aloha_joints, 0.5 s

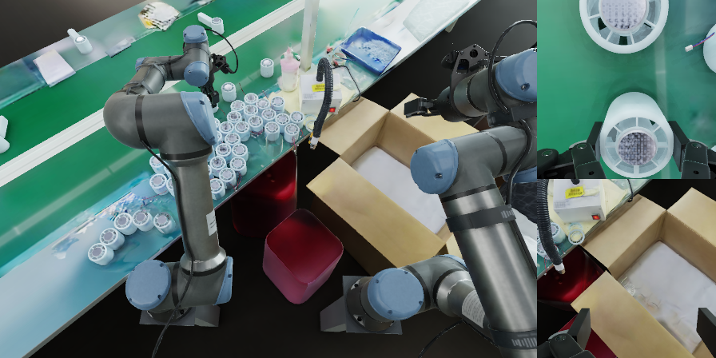R joints -73 -55 -111 -76 83 15, 380 -362 428, 49 2 -87, 0 -100 -2, 87. L joints -82 -132 -74 -64 90 57, 748 273 51, 1 0 -100, -77 -64 -1, 57. Camera -130 2 1019, 48 2 -88, 4 -100 0
[-1.438, -2.301, -1.290, -1.116, 1.572, 0.993, 0.65, -1.269, -0.952, -1.937, -1.321, 1.443, 0.267, 1.00]

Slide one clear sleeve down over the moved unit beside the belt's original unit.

[-1.438, -2.304, -1.286, -1.119, 1.573, 0.993, 0.89, -1.269, -0.952, -1.937, -1.321, 1.443, 0.267, 1.00]
